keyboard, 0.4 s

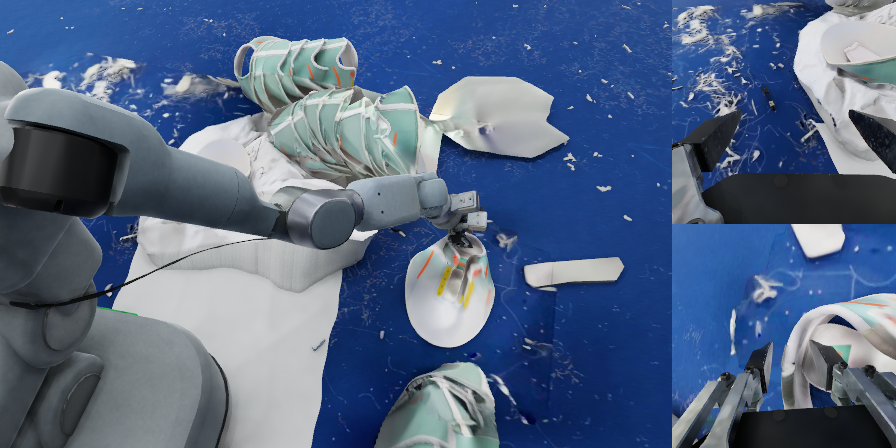R 371 972 663, 56 81 15, -10 25 -96, 41. L -655 828 681, 24 60 77, 95 1 -30, 101. Camera 1053, 1 81 59, 100 -1 0

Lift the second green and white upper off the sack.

R> x41
